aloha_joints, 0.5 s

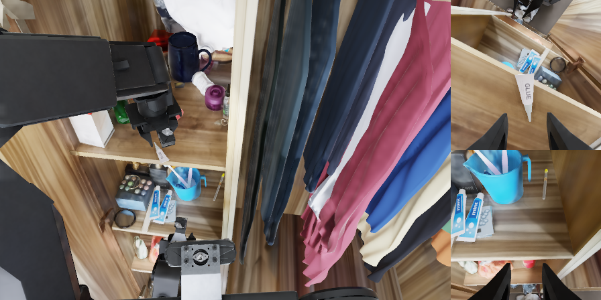R joints -4 -12 59 -96 45 -64 78, 330 52 147, 83 -17 -54, -20 -98 0, 25. L joints -30 -177 32 93 15 -50 48, 408 97 461, 0 -1 -100, -37 93 -1, 33. Camera -85 -9 977, 66 -6 -75, -5 -100 3
[-0.524, -3.088, 0.565, 1.616, 0.267, -0.866, 0.831, 0.33, -0.062, -0.212, 1.031, -1.677, 0.784, -1.111, 1.354, 0.25]

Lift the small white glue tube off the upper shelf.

[-0.633, -3.088, 0.559, 1.653, 0.384, -0.841, 0.639, 0.34, -0.062, -0.212, 1.031, -1.677, 0.784, -1.111, 1.354, 0.26]
